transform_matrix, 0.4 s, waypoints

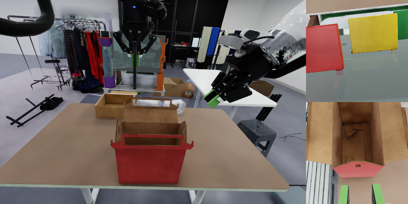R 338 -175 347, -1 62 -79, 100 2 0, 30. L 428 68 431, -1 1 -100, 3 -100 -1, 11. Camera -19 17 532, 87 -3 -49, -1 -100 6
right matrix: -0.015 1.000 -0.008 0.338 0.786 0.017 0.618 -0.175 0.618 0.003 -0.786 0.347; gripper: 0.030
left matrix: 1.000 0.025 -0.006 0.428 0.026 -1.000 0.015 0.068 -0.006 -0.015 -1.000 0.431; gripper: 0.011

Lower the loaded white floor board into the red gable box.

right matrix: -0.009 1.000 -0.006 0.338 0.787 0.011 0.616 -0.175 0.616 0.001 -0.788 0.347
left matrix: 1.000 0.029 0.001 0.357 0.029 -1.000 0.006 0.033 0.001 -0.006 -1.000 0.432; gripper: 0.000
